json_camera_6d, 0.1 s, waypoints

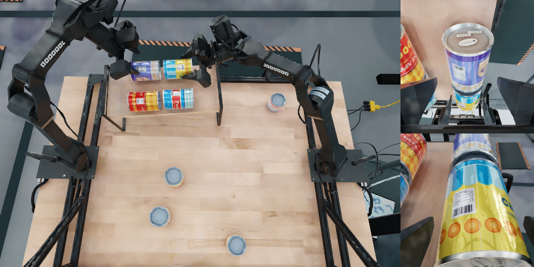R -57 -236 831, -89 20 41, -7 -94 32, 79. L -214 -239 784, 48 26 84, -8 -94 33, 79. Camera 899, 1 -33 -95
{"right": {"position": [-0.057, -0.236, 0.831], "rotation": [-0.454, -0.257, -0.853, -0.067, -0.945, 0.321], "gripper": 0.079}, "left": {"position": [-0.214, -0.239, 0.784], "rotation": [-0.875, 0.224, 0.429, -0.079, -0.940, 0.332], "gripper": 0.079}}

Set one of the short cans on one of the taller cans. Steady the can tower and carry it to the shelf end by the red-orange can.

{"right": {"position": [-0.050, -0.240, 0.820], "rotation": [-0.452, -0.252, -0.855, -0.069, -0.946, 0.315], "gripper": 0.080}, "left": {"position": [-0.214, -0.240, 0.784], "rotation": [-0.874, 0.226, 0.429, -0.082, -0.941, 0.328], "gripper": 0.080}}
